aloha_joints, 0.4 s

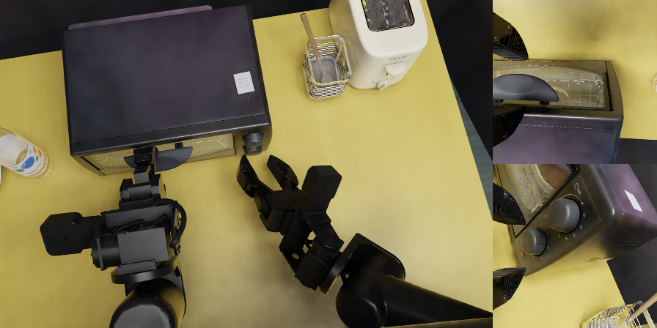R joints 2 -21 57 -89 -51 -17 -35, 380 -7 77, 83 22 -52, -4 -90 -44, 53. L joints 17 20 -25 -129 91 -30 67, 370 174 190, 58 -2 -82, 82 -3 58, 56. Camera 162 57 977, 24 -5 -97, -19 -98 0
[0.299, 0.355, -0.438, -2.259, 1.590, -0.518, 1.170, 0.53, 0.028, -0.362, 0.988, -1.551, -0.896, -0.294, -0.606, 0.50]

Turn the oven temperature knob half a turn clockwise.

[0.299, 0.355, -0.438, -2.259, 1.590, -0.518, 1.170, 0.52, -0.062, -0.313, 1.053, -1.571, -0.732, -0.073, -0.915, 0.52]
